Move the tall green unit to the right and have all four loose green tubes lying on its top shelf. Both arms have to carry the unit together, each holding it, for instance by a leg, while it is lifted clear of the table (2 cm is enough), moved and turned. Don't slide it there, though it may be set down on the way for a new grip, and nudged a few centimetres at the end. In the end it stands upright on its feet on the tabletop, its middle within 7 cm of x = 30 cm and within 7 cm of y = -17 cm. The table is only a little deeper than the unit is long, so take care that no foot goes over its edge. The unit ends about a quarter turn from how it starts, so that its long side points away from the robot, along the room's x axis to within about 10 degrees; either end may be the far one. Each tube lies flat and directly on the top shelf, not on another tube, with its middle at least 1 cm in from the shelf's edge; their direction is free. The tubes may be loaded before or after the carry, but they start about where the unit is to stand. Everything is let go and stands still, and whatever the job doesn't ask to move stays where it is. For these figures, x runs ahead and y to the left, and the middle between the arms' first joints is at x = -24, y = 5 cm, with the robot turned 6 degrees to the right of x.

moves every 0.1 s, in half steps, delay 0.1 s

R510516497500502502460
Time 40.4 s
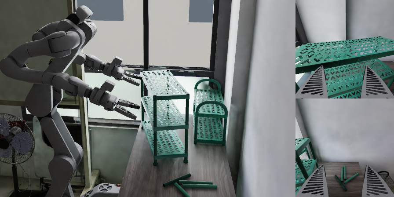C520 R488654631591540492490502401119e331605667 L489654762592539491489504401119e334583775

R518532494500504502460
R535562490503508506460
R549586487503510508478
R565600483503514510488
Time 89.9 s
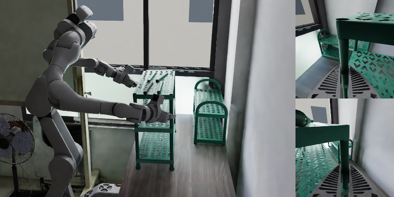C520 R530666648555539574581500441021e399624589 L502673777584552517520500402021e349613785

R403528415498522504490 L562492434504518498490
R401530419501524506490 L570492433504520498490
R400530428503528508490 L585490429502522498490
R403524431501530506490 L597490424502524498490
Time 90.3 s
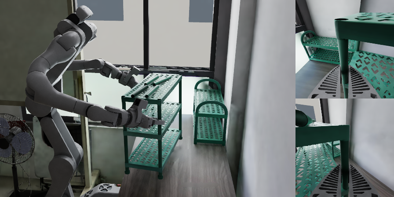C520 R515666630567539563569499428021e376615589 L514674762585552506506501400021e361626787

R408520445500530504490 L611486423502524496490
R415516454500532504490e388484567 L619486422500524496490
R427508471500532502490 L625484421500526496490
R436506480502532502490 L627482421500526496490
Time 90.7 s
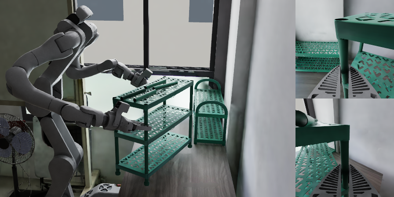C520 R499668618579540546550500414021e353611599 L534675746585553491489501401021e385641789

R445504493502530502490 L629482421500526496490
R452500503500530500490 L629482421500526496490
R460500518500530500490 L629482423500526496490
R466498523500530500490 L627482421500526496490
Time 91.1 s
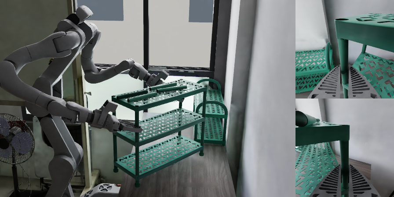C520 R490669616588540527529501404021e338606613 L558675730582552476471501404021e414646790

R475496531500528500490 L624480417500526496490
R479496532500528500490 L622478413498524496490
R483494536500528500490 L617476406498524496490
R489492533500528500490 L611476401498524496490
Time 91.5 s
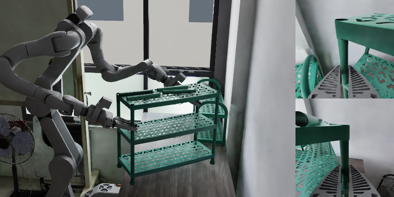C520 R485670621591541506506501400021e330602627 L581676713576553462455501411021e443641788

R493492529500528498490 L602474393498524496490
R494490525500528498490e491506569 L593474386498524496490
R497490514498524498490 L579472386498522496490
R501490506498522498490 L565472389497520494490
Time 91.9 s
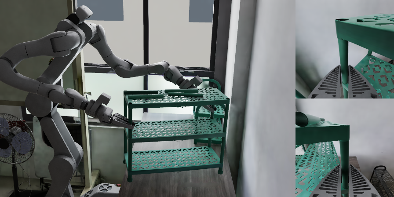C520 R482670627590541487485502401021e327601640 L599676691568553449440501420021e466630779

R498492500498518498490 L548474401497516494490
R498492496498514498490 L537476412500512496490
R497494492500512498490 L527480429500510498490
R499496492500510498490 L520482442498508496490
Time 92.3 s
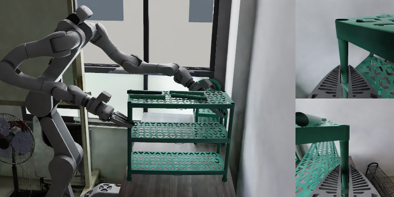C520 R481669627588541476473502404021e327602647 L607675673562552442432501427021e479620767

R499502492498506498490 L514490458
R499508494 L511498471
R502512496 L506506483502502498490
R502514498 L505508491
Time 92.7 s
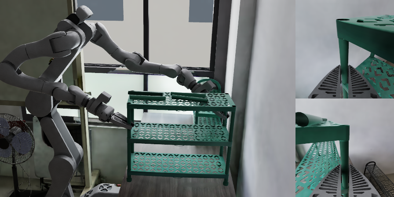C520 R481671626587541473469502405021e327604649 L608675665561552440430500429020e483615761

R502518500 L506512497
R502520500 L504514498
R502518498 L504514498
R502518498 L504514498
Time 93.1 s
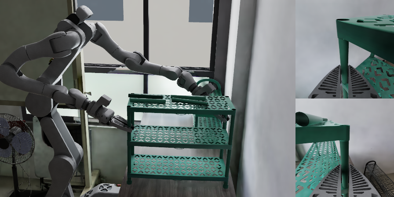C520 R480675626587541473469502405021e328606650 L609679665561552440430501429020e483614758

R502516500 L504512500
R502514500 L504510500
R502510498 L506504497
R502508498 L504506500
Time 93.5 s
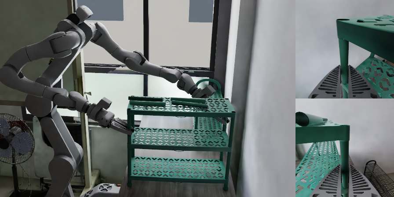C520 R481678626587540472469502405021e329608650 L609682664561551440429501429020e484613757

R500504500 L502506502
L500506504
L500504504
L500504504
